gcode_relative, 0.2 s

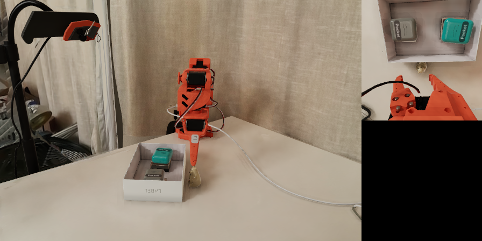R 200 -153 74, 4 -3 -100, -80 60 -5, 45. Camera 664 -474 364, -79 49 -36, 53 85 0

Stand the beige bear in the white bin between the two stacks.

G91 G1 X0.0 Y-0.5 Z-1.2 A0.1 B0.1 C0.2 S44.6
